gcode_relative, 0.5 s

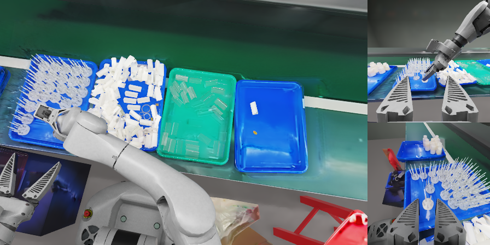R 477 275 64, 10 56 -82, 98 -17 0, 54. L 341 257 172, 93 -1 -37, 0 -100 1, 119. Camera 354 -165 947, 23 4 -97, 19 -98 1

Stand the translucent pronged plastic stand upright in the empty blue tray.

T1 G91 G1 X0.0 Y0.8 Z0.9 A-0.1 B0.0 C-0.2 S21.3
